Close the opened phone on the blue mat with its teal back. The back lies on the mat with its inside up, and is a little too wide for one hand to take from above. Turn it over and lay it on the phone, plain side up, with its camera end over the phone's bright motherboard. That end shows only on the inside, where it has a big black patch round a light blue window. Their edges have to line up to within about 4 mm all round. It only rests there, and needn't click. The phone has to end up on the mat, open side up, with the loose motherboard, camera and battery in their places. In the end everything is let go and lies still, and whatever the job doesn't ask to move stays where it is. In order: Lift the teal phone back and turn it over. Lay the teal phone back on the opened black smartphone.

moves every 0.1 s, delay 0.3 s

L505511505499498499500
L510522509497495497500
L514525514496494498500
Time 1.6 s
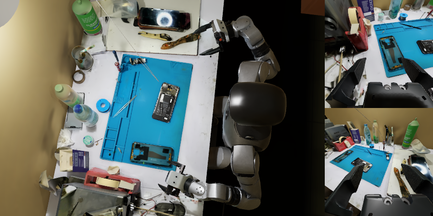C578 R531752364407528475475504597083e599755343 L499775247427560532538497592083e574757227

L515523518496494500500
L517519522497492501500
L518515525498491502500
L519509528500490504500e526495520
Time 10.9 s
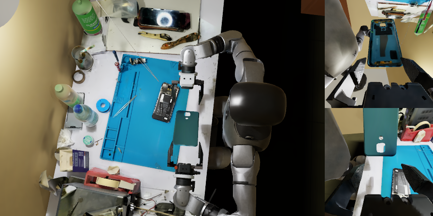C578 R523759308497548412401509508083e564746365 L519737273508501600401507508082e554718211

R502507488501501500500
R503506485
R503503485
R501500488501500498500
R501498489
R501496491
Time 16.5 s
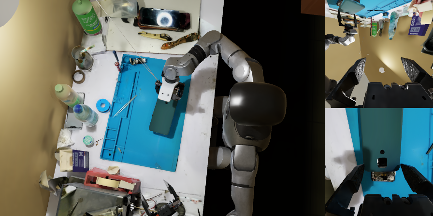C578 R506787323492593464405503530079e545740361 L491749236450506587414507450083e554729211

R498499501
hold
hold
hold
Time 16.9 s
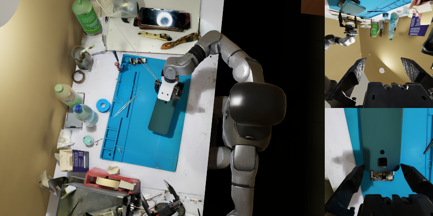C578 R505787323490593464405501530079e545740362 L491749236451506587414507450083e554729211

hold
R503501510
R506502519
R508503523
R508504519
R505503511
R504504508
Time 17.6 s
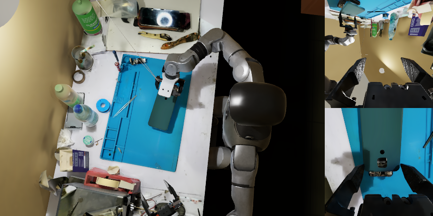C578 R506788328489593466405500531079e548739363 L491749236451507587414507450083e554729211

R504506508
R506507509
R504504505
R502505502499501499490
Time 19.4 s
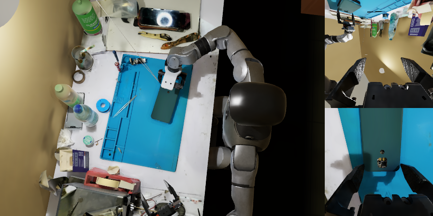C578 R508793336489593465405501531079e554740366 L491749236451507587414507450083e554729211

hold
hold
R500500500500500500514
hold
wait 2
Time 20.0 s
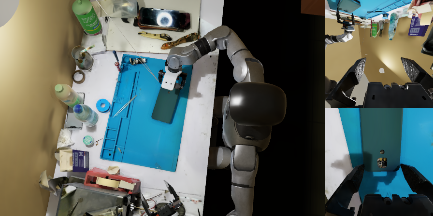C578 R509794335490593465405501531080e554740366 L491749236451507587414507450083e554729211

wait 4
R500495500
R500490500
R500483500
R499479499
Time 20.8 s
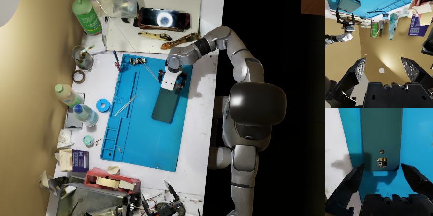C578 R509794336490593465405501531082e554740366 L491749236451507587414507450083e554729211

R500474499
R501470500
R502462503
R502457506
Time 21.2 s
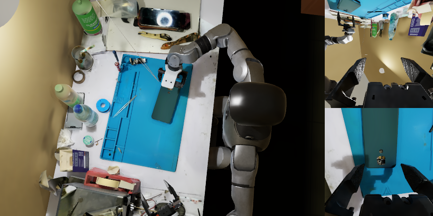C578 R508789336489593466405500531082e554737367 L491749236451507587414507450083e554729211

R502470504
R501486500
R501496498
R500497500
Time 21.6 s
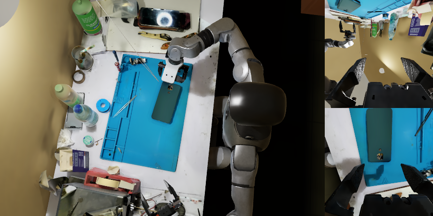C578 R509777338489593466405500531082e554731369 L491749236451507587414507450083e554729211

R499498500
R499498500
hold
hold
hold
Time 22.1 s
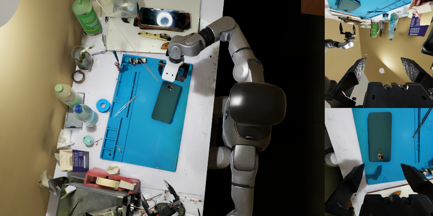C578 R509775338489593465405501531082e554730369 L491749236451507587414507450083e554729211

hold
hold
hold
hold
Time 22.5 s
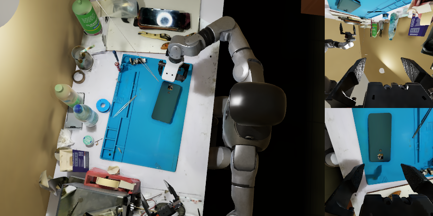C578 R509774338489593465405501531082e554730369 L491749236451507587414507450083e554729211

hold
hold
hold
hold
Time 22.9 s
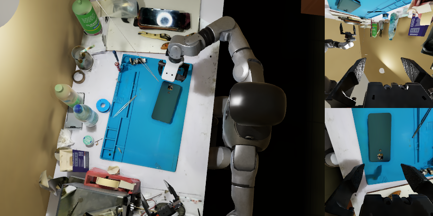C578 R509774338489593465405501531082e554730369 L491749236451507587414507450083e554729211

hold
hold
hold
hold
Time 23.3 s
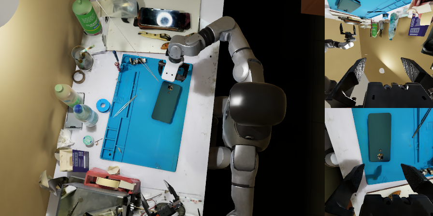C578 R509774338489593465405501531082e554730369 L491749236451507587414507450083e554729211

done
